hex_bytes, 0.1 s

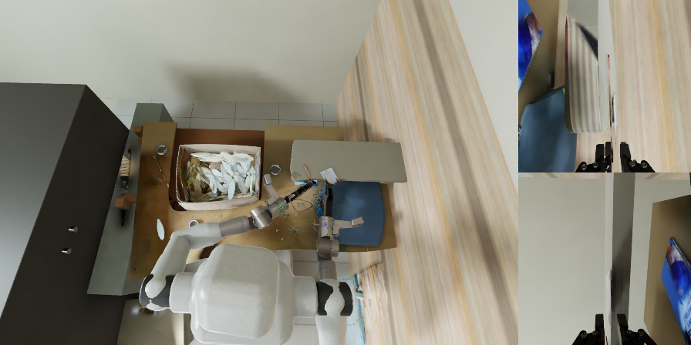R 293 1040 340, 12 0 99, 0 100 0, 14. L 211 1041 345, 82 8 56, 9 -100 2, 16. Camera 1204, -1 93 37, 100 1 0

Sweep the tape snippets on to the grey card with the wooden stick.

80E7FF822800800800D288067FC8197F98047F4D84
